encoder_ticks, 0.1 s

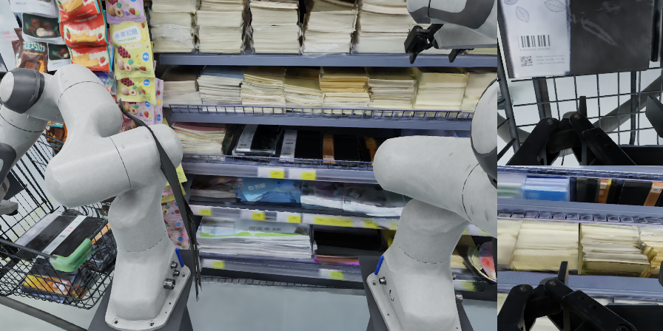R joints -5 -63 -7 -160 -4 128 -10, 352 -367 420, 51 -2 -86, 0 100 -2, 88. L joints 39 72 39 -92 -60 131 -54, 157 877 -153, 0 -16 -99, -33 -93 15, 60. Camera -527 -11 732, 81 10 -58, 9 -100 -5
1991,1328,1971,231,2008,3499,1940,88,2493,2867,2489,1004,1360,3534,1431,60

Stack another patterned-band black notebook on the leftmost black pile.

1991,1328,1971,231,2008,3499,1940,88,2509,2887,2476,1031,1344,3549,1433,60
